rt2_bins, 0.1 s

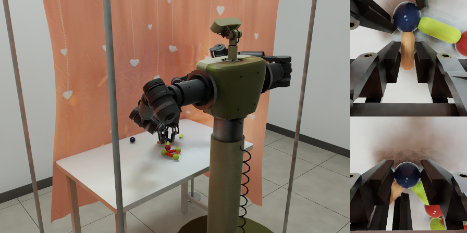R 482 -41 31, 0 17 -99, -96 -29 -5, 33. L 489 10 37, 13 -21 -97, -93 32 -19, 17. Camera -988 1149 863, 72 -60 -34, -64 -77 0

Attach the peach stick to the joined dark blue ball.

0 128 128 128 128 128 128 172 128 127 128 127 129 128 153
